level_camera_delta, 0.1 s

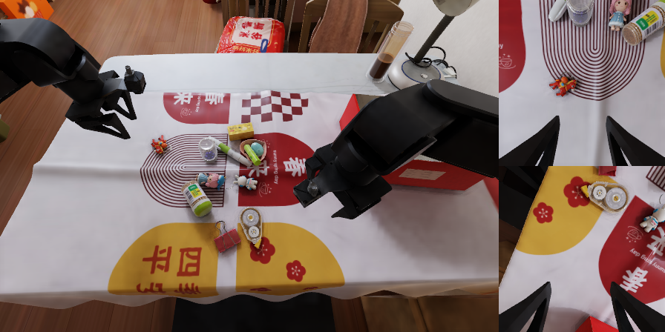R 135 365 144, -18 98 -10, -50 0 86, 62. L -252 361 302, 25 97 -1, 0 -1 -100, 49. Base. Camera 500, 1 87 49, 100 -1 0

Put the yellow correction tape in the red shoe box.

R500500500500500500499 L500500500500500500501 B510501500
